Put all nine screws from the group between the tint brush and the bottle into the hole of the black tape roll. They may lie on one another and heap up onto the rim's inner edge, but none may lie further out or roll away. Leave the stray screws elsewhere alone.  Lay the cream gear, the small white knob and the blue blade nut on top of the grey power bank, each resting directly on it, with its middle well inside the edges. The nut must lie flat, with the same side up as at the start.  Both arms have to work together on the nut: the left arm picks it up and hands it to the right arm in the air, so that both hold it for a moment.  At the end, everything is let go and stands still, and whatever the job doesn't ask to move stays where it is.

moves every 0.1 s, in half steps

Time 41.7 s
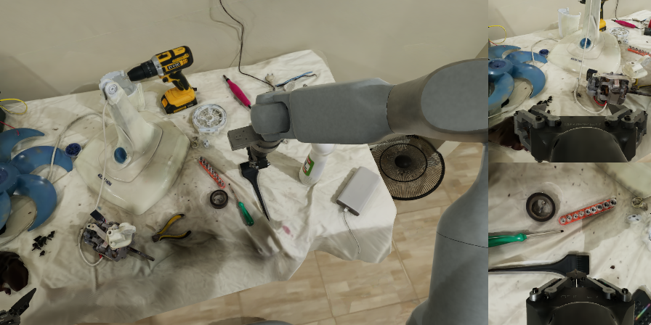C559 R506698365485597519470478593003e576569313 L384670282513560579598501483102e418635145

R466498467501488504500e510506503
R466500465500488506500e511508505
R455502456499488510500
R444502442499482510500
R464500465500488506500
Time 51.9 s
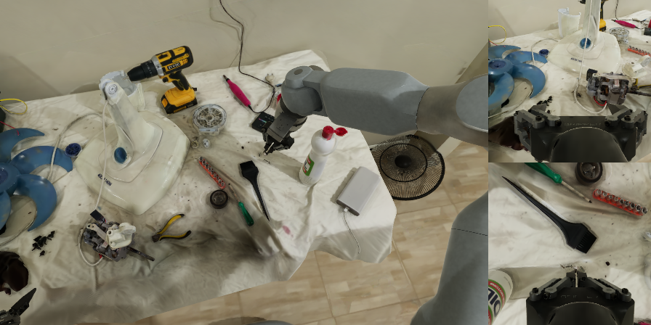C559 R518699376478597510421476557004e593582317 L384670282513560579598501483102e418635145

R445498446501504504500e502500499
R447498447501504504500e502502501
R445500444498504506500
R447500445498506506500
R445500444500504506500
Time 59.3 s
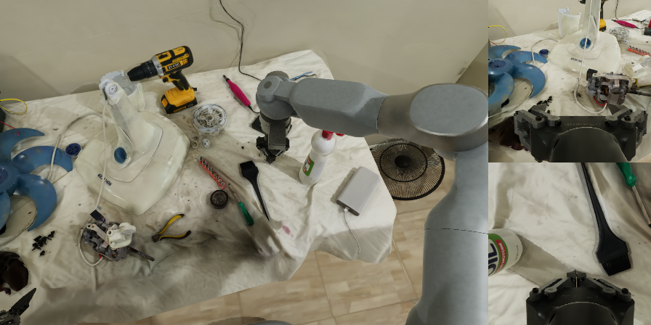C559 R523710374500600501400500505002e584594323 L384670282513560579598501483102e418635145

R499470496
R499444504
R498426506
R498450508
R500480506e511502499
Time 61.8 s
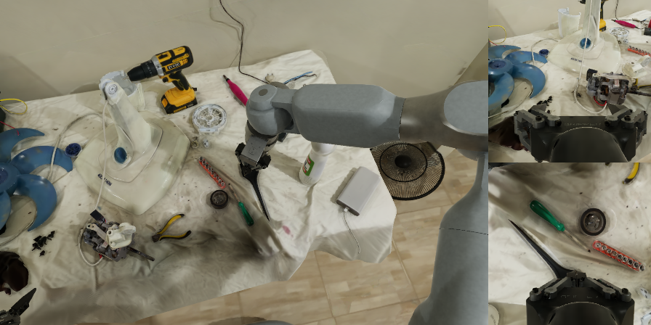C559 R502698359482598506412481543002e590589320 L384670282513560579598501483102e418635145

R445500453500524515499
R455502454499518512499e510516503
R457504454499518512499e507520504
R450504456500524515499
R455504454499518510499
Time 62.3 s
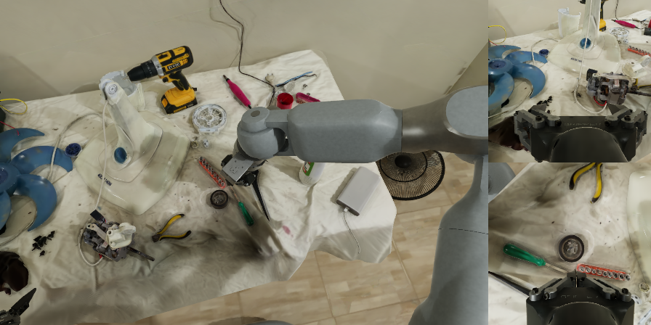C559 R490698349472595512426471561002e591592321 L384670282513560579598501483102e418635145

R467514463500512508499
R473520471500510508499
R481522474498508506499
R485516481499506504499
R491516487
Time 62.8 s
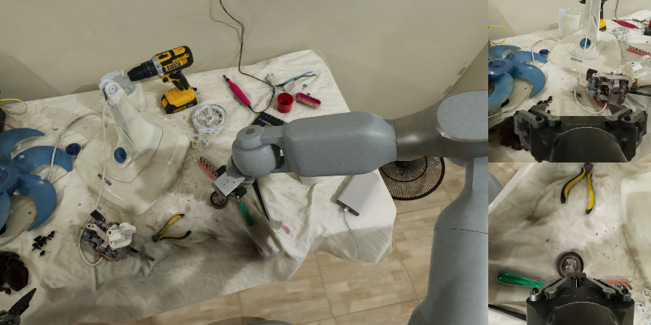C559 R486701345469594515433467567002e591596322 L384670282513560579598501483102e418635145

R495516490e485490502
R496516493e484484499
R499514496
R499514496
R497514495
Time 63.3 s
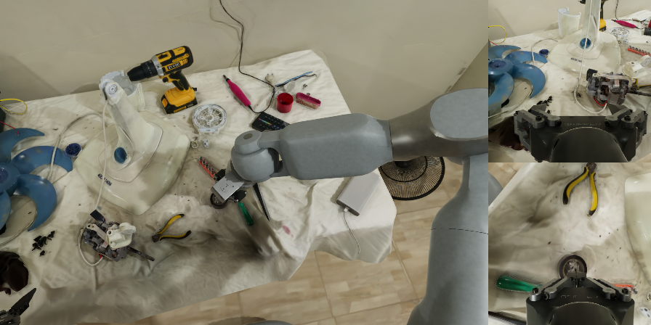C559 R485705344468594515434467567002e589595322 L384670282513560579598501483102e418635145

R497514495
R499508498500500500514e487488500
R499504498500500500513e490486499
R498502499500498500510
hold
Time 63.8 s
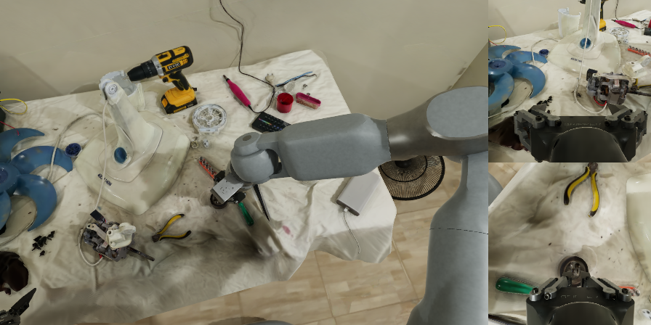C559 R485706344468594514433467567014e587593322 L384670282513560579598501483102e418635145

hold
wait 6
R506472508500490494500
R511446514500480487500
R524452545501476488500
R539480559501476488500
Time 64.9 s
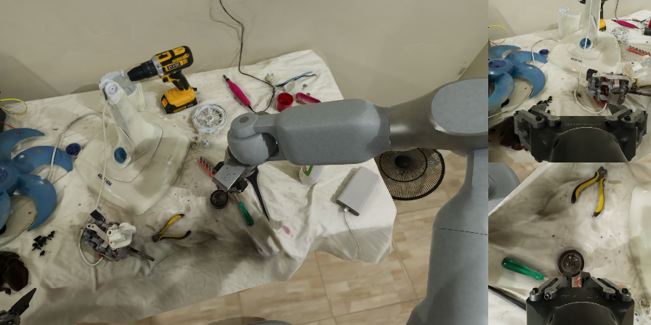C559 R486699345472596509423473557014e585588321 L384670282513560579598501483102e418635145

R547496566502482486500
R544496563501482488500
R544498563500482487500
R547500566500482487500
R529500544500488492500
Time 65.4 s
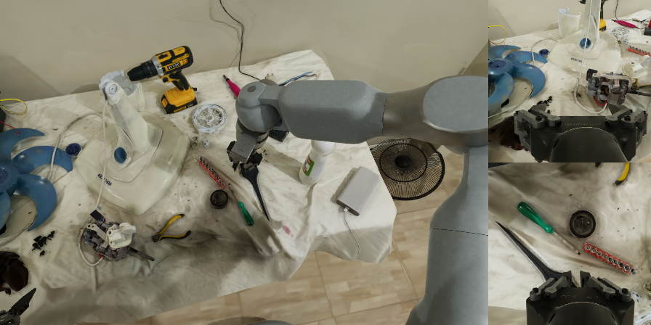C559 R498699360482598504410482541014e583587321 L384670282513560579598501483102e418635145

R531502542500490492500e500516506
R540502549501482490500e498522508
R544502563501482490500
R529500544500490494500
R527504537500492494500
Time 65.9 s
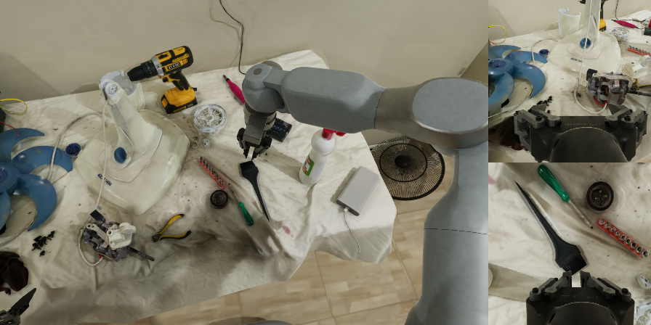C559 R507699373490599502405489528014e581591323 L384670282513560579598501483102e418635145

R529508536498488491500
R531510538500488492500
R524508532502490494500
R520506525499494496500e500524506
R513504514e505524506
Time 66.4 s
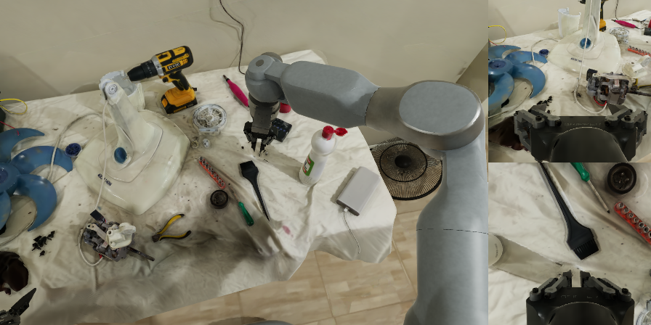C559 R513701380495600501402495519014e579594324 L384670282513560579598501483102e418635145

R506508508501496498500
R506510508501492496500
R505512506499492496500
R505512506499494496500
R507510506499496496500
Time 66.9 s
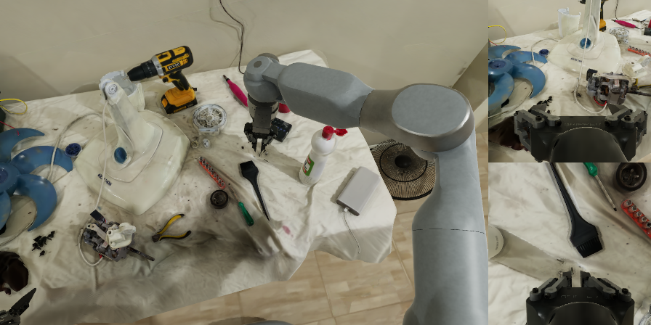C559 R514703381498600500401498513014e577597325 L384670282513560579598501483102e418635145

R507510506501496496500e501520504
R507510506501494496500e503522505
R502506501
hold
hold
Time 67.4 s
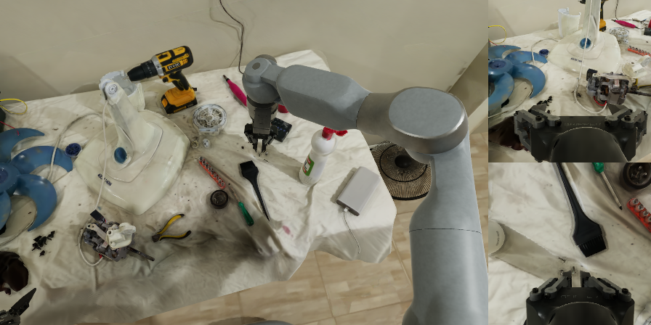C559 R515705382499600500401499510014e577600326 L384670282513560579598501483102e418635145

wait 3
R502514501
R504526501
R502528499
R502522499
R500512500500500500492
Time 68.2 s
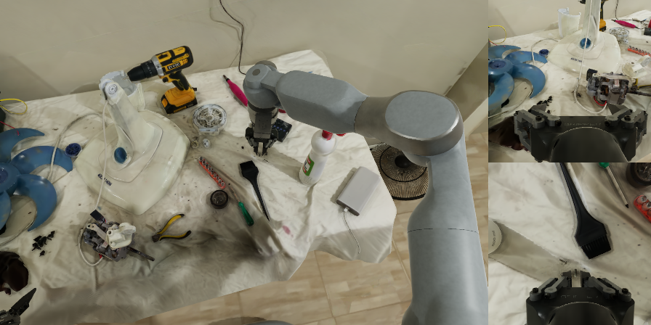C559 R515710382500600500401500510012e577602326 L384670282513560579598501483102e418635145

R500506500500500500492e502512501
R498504499500500500495e504510501
hold
hold
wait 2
R501484498
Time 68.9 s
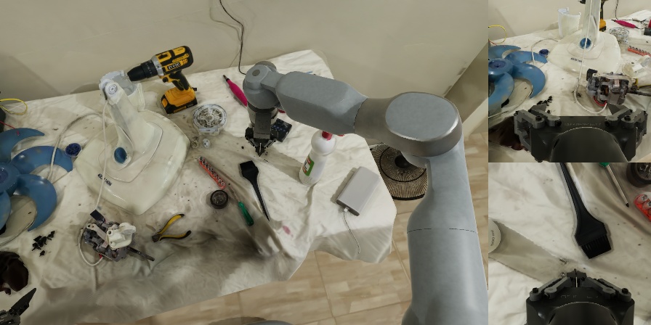C559 R515710382500600500401500510003e577604326 L384670282513560579598501483102e418635145

R501468498
R499442502
R497428503
R497452503
R499482504
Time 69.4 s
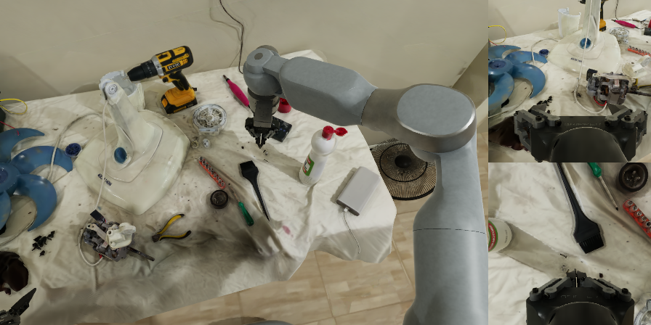C559 R515699382500600500401499511003e579598325 L384670282513560579598501483102e418635145

hold
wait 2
R482498476500512506500
R462498451500524513500
R451496438500524515500
R451496438502524515500
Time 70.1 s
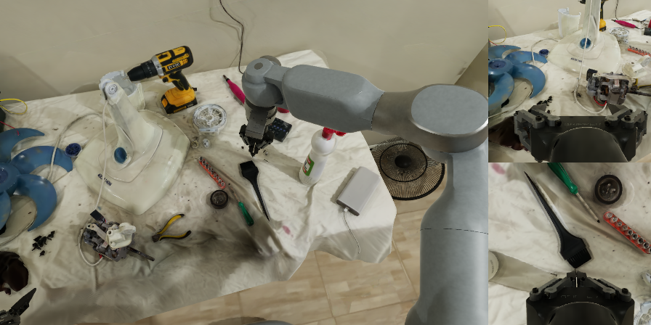C559 R508699374492600502404491528003e583597324 L384670282513560579598501483102e418635145

R464496452500518513500
R465498450500516513500
R457496448502524513500
R463496450501518511500
R461496449500516513500
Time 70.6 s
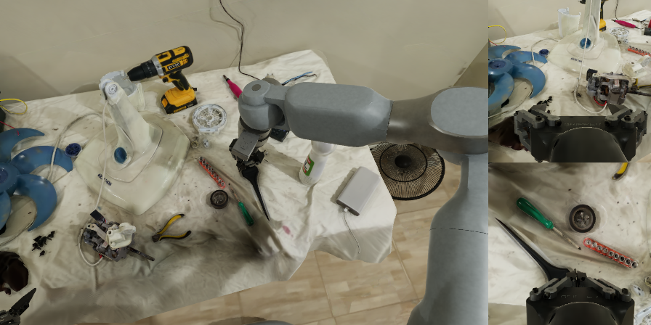C559 R500699362483598505412482543003e588596323 L384670282513560579598501483102e418635145

R457496446502524515500
R463498450501518511500
R463500448499516510500
R462500451500522513500
R465502450500518513500
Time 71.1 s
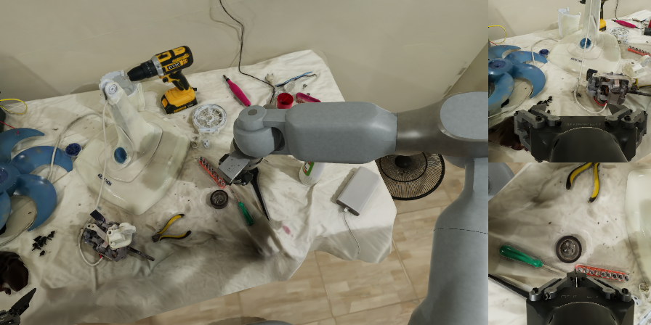C559 R490698351474596511426472561003e592597322 L384670282513560579598501483102e418635145

R480500469500508506500
R487508480501506504500
R486514485500508506500
R486518477498506506500
R487512486501506504500e493496502
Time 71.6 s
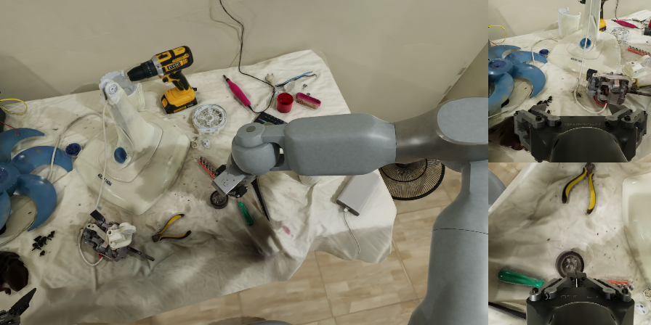C559 R485702345469594513433468567003e592601323 L384670282513560579598501483102e418635145

R492512491e489488501
R499512498
R499512498
R497510497
R498512499
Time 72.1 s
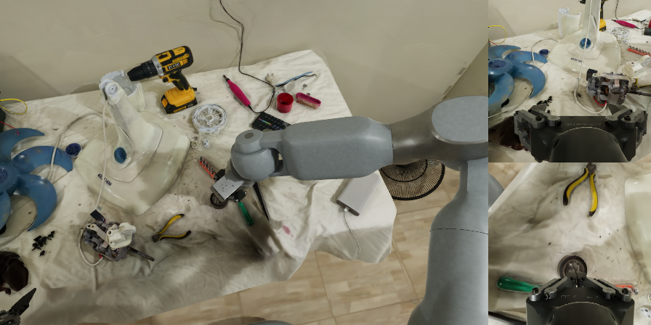C559 R485704344469594514433468567003e591600323 L384670282513560579598501483102e418635145

R498512499e487488500
R498510501e485482500
R501502504502500499509
R499498504502500501509
R498498501500500500506
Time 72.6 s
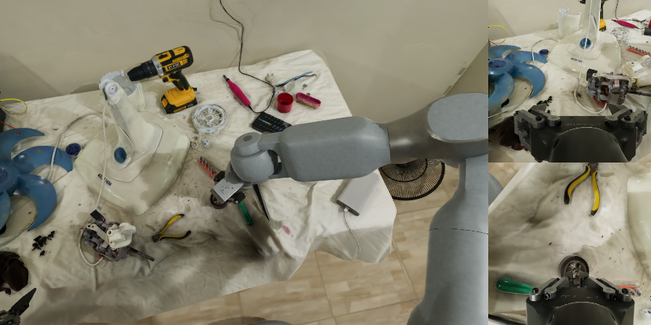C559 R485706344469594514434468567010e589598323 L384670282513560579598501483102e418635145

hold
hold
hold
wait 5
R505474506499500496500
R509450511496500491500
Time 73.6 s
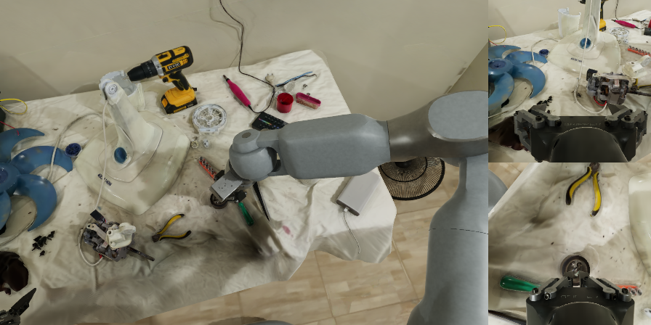C559 R486703343472595512432471568011e589597323 L384670282513560579598501483102e418635145

R520456539498498491500
R533478558498498491500
R541492558496502491500
R541496558496502491500e493484496
R545500561498502491500e492488498
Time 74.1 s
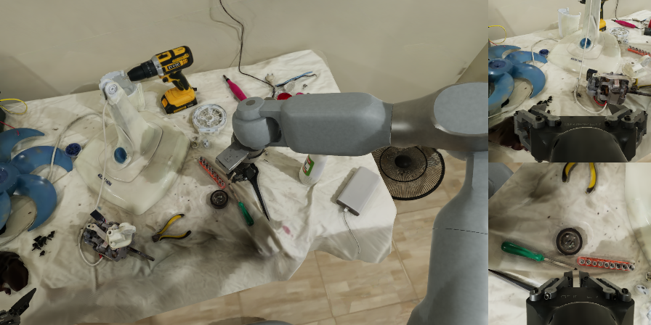C559 R494699355479597508429479568011e587591322 L384670282513560579598501483102e418635145

R543502560498502491500
R543502558496502491500
R545502561497500489500
R543504560499500489500
R543504560498502491500
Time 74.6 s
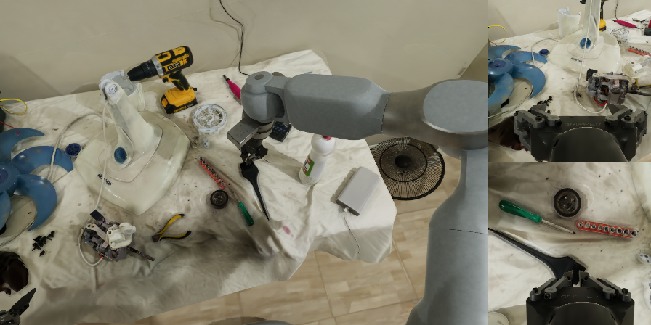C559 R505699369488599505427487568011e584591322 L384670282513560579598501483102e418635145

R545504559496502491500
R543504558496502491500
R535508550498502493500
R530512540500502494500e490522507
R526512531498500493500
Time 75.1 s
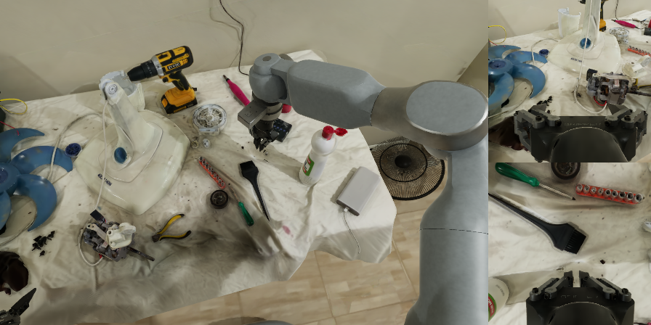C559 R514700381495600503427495568011e581594324 L384670282513560579598501483102e418635145

R516510523
R512508522
R511506512499502498500
R507510506
R503512505499500496500
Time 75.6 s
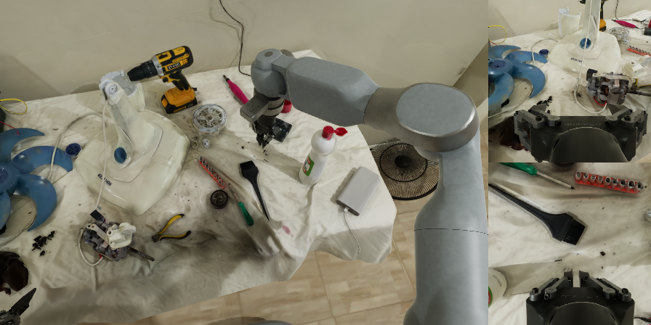C559 R517702384497600501427497568011e579597325 L384670282513560579598501483102e418635145

R505514504
R505514504
R507514504499500498500
R505514506499500496500
R503510503
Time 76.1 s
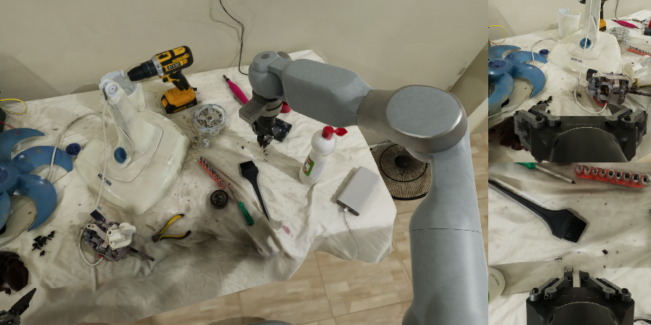C559 R517704385499600501427499568011e576599325 L384670282513560579598501483102e418635145

R502506501
R504504501
R504504501
R502502501
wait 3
R502514499
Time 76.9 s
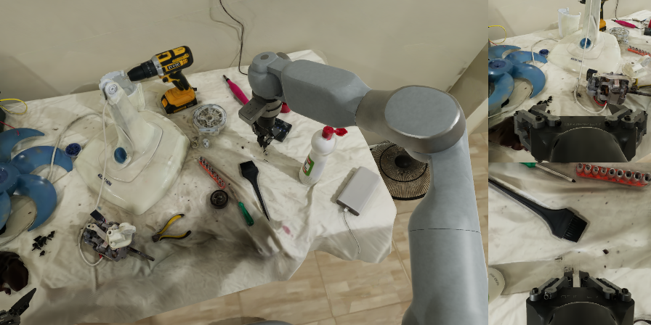C559 R518705385500600501427499568011e576599325 L384670282513560579598501483102e418635145

R504526499
R502528499
R502522501
R499512502500500500495
R498504499500500500495
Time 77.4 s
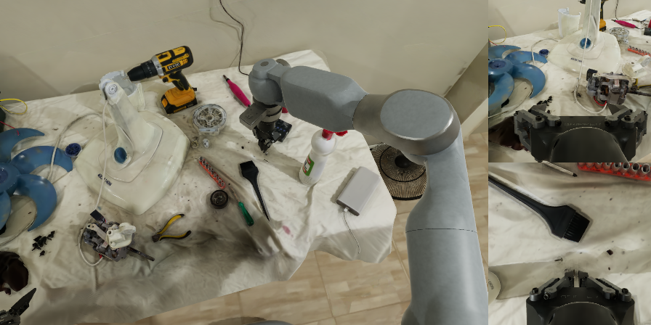C559 R518710385500600501427500569006e576601326 L384670282513560579598501483102e418635145

hold
hold
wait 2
R498486499
R498470499
R499444502
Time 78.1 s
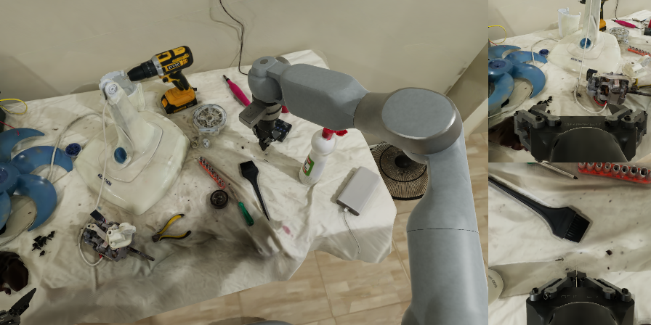C559 R518706385501600500427500568002e576600326 L384670282513560579598501483102e418635145

R499428502
R499450502
R499482502
hold
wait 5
R481498478502500507500
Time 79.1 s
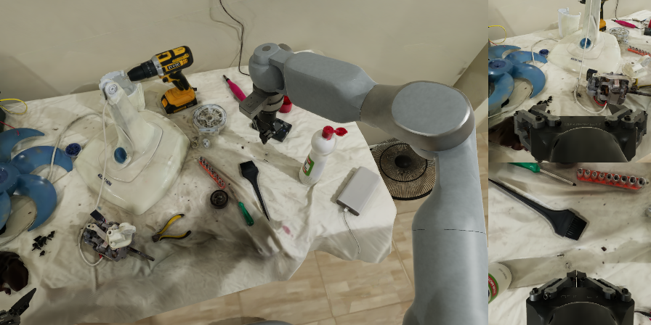C559 R518699385500600501427500568002e577596325 L384670282513560579598501483102e418635145

R463498456503500511500
R453498440503498511500
R451498438505498512500
R455498441505498512500
R455498441505498512500
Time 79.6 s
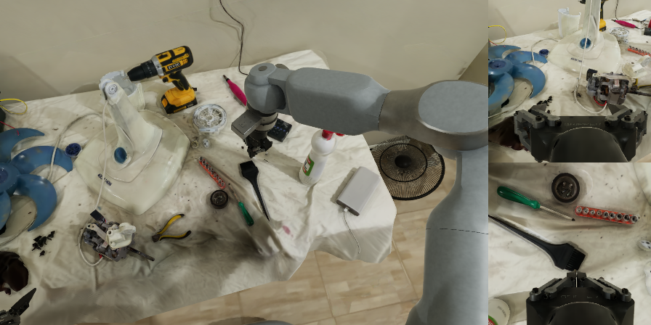C559 R507699372489599505428488569002e584592323 L384670282513560579598501483102e418635145

R453498440505500512500
R453498438505498512500
R455498439505498512500
R453498438505500512500
R453498440505498512500
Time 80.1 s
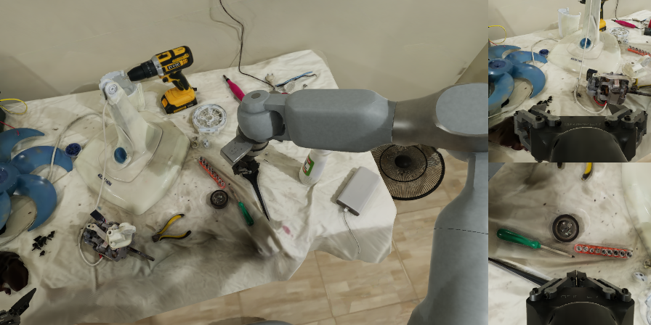C559 R495698358478597510431477568002e589592321 L384670282513560579598501483102e418635145

R455498439505498512500
R460502445503500511500
R465504450504498509500
R477502470502498507500
R486510477
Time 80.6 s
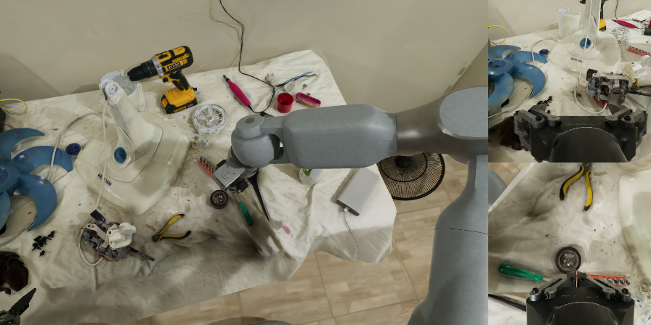C559 R487699347471595513432470567002e590594322 L384670282513560579598501483102e418635145

R488516484501500504500
R487518482501500504500
R490514485e489492501
R494512492e485486500
R499512498
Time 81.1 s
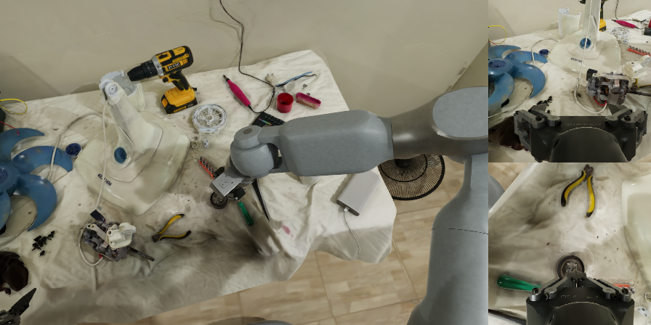C559 R485702344469594513433468568002e588594322 L384670282513560579598501483102e418635145

R498514499
R496514499
R498512499
R499512502e488486499
R499510502e486482498
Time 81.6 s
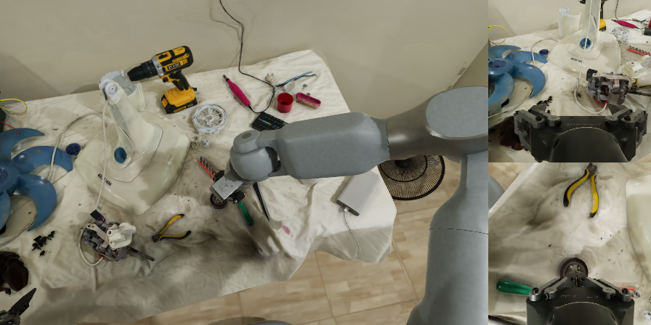C559 R484706343468594513433468568002e587594322 L384670282513560579598501483102e418635145

R501502504502500499512
R499498504502500501512
R499500502502500501509
hold
hold
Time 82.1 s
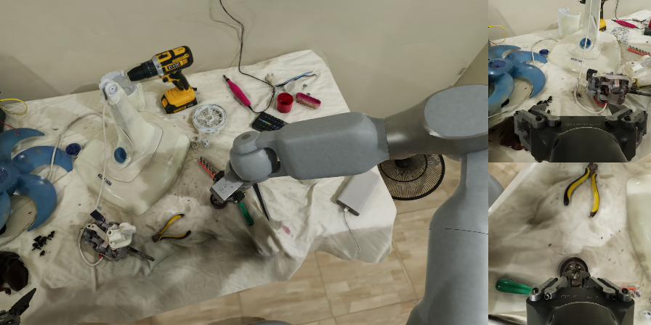C559 R484706343468594513433468567014e586592322 L384670282513560579598501483102e418635145

hold
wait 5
R505474506499492496500
R509450511499486489500
R524456540501484490500
R538478555501482490500
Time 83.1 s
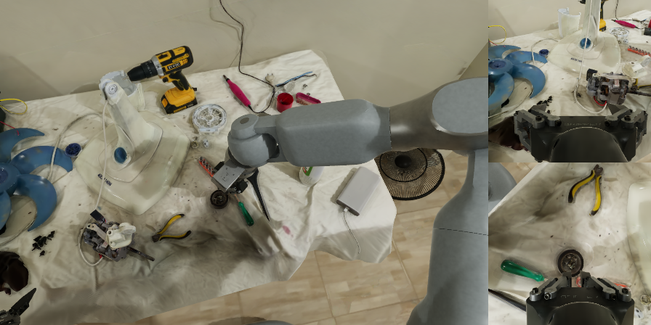C559 R488699347473596509424473559014e585587321 L384670282513560579598501483102e418635145

R546494557499486489500
R542496556499488489500
R546500557499486489500
R546500557499486489500
R546500557499488489500
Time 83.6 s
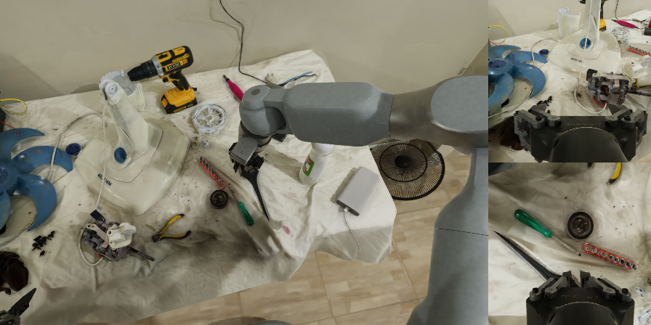C559 R499699359481598505415481549014e585586320 L384670282513560579598501483102e418635145

R546502557499486489500
R546504557499488489500e498520508
R546504557498488491500e500522508
R544502555498486493500
R546500557500488492500
